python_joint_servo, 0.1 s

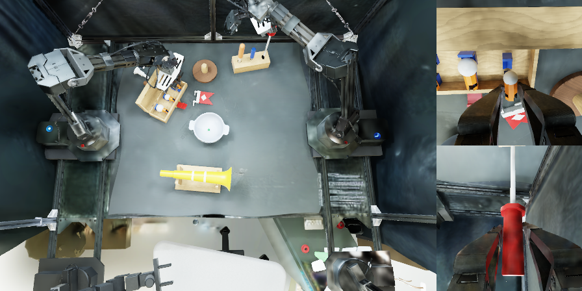R joints -41 29 -36 -24 118 -55, 324 -207 242, 4 -52 -85, 99 13 -3, 21. L joints 34 13 21 -2 54 -119, 199 145 52, -1 -4 -100, 90 -44 1, 14. Camera -266 -8 1058, 21 -1 -98, -1 -100 1
right.servo_j([-0.716, 0.500, -0.626, -0.419, 2.059, -0.964])
right.gripper.move(0.021)
left.servo_j([0.590, 0.225, 0.370, -0.039, 0.948, -2.085])
left.gripper.move(0.014)

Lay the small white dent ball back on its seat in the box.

right.servo_j([-0.716, 0.493, -0.627, -0.418, 2.058, -0.963])
right.gripper.move(0.000)
left.servo_j([0.588, 0.234, 0.375, -0.036, 0.948, -2.089])
left.gripper.move(0.000)
